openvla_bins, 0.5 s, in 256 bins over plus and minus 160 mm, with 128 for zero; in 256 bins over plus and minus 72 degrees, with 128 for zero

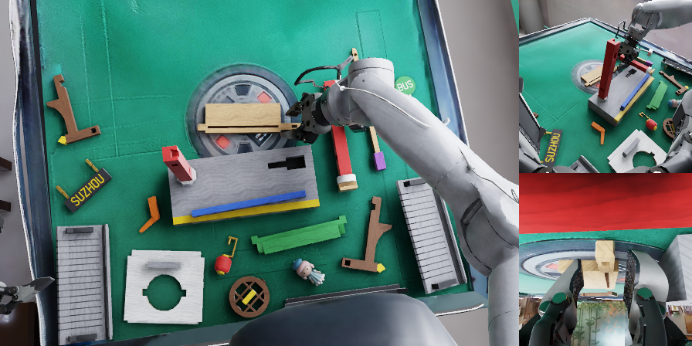R 64 -98 1166, -50 15 85, 1 99 -17, 38. L -333 100 812, 71 -69 15, 70 66 -28, 120. Camera 1147, 0 -17 -98

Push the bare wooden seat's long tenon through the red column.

128 129 128 127 128 128 0 128 128 128 128 128 128 255
